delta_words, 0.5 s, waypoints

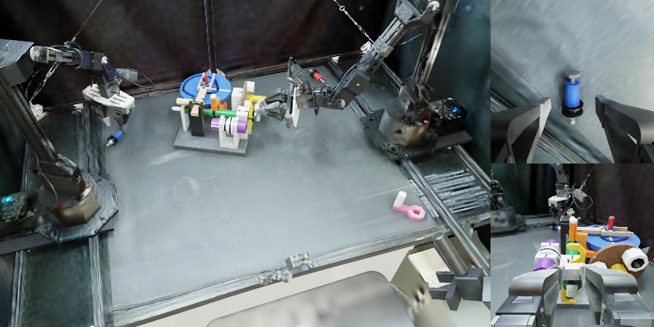R 38 734 874, -96 22 17, 16 -4 99, 17. L -386 811 884, 0 100 1, 90 0 -44, 44. Camera 864, 0 74 67, 100 0 0

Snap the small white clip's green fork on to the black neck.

R right 3 down 10 tipright 1 close 17 L right 0 tipaway 0 open 1
